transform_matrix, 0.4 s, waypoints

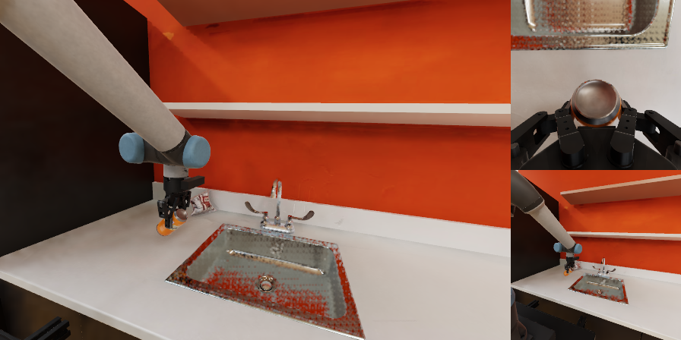R 514 79 98, 0 5 -100, -100 0 0, 53. Camera 19 -328 385, 95 26 -17, 27 -96 5
matrix: 0.002 -1.000 -0.005 0.514 -0.999 -0.002 0.045 0.079 -0.045 0.005 -0.999 0.098; gripper: 0.053

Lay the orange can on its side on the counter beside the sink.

matrix: 0.002 -1.000 -0.005 0.515 -0.898 -0.004 0.441 0.077 -0.441 0.004 -0.898 0.066; gripper: 0.012
